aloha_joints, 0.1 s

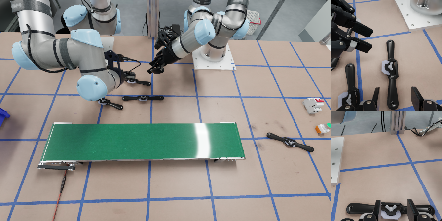R joints 99 -74 108 -74 -75 -169, 272 -122 128, -77 16 -62, 19 98 3, 38. L joints -103 -81 -143 -44 48 87, 243 -6 133, -14 -65 -75, -98 21 0, 46. Camera 808 13 706, -50 7 -86, 3 100 6
[-1.796, -1.406, -2.489, -0.765, 0.836, 1.522, 0.52, 1.724, -1.298, 1.890, -1.285, -1.304, -2.947, 0.43]

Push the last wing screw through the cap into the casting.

done
